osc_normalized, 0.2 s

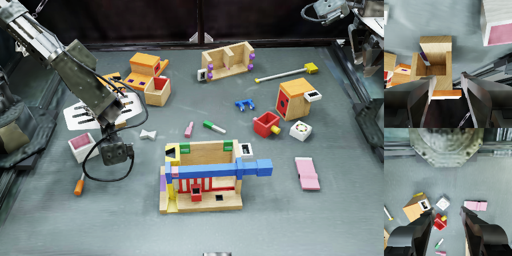R -3 -312 209, 0 0 -100, -100 0 0, 35. L 22 232 79, 66 26 -71, -36 93 1, 30. Camera -562 8 586, 72 3 -70, 1 -100 -3

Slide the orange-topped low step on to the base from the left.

[-0.001, -0.003, -0.004, 0.000, 0.000, 0.000, -0.19, 0.019, 0.010, -0.020, 0.000, 0.000, 0.000, 0.03]
